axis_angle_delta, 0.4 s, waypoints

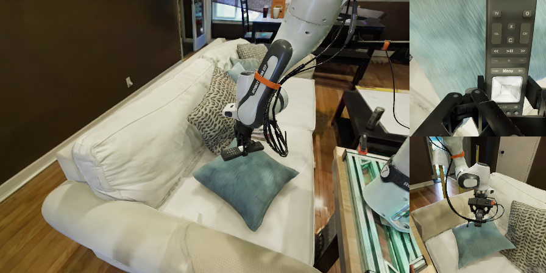R 472 -139 251, -1 -3 -100, -65 76 -1, 47. Camera 351 552 844, 31 -73 -60, -92 -38 -1

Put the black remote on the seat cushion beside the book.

position: -4.2 -16.8 -1.4; rotation: 0.03 -0.04 -1.00 21.7; gripper: 0.6
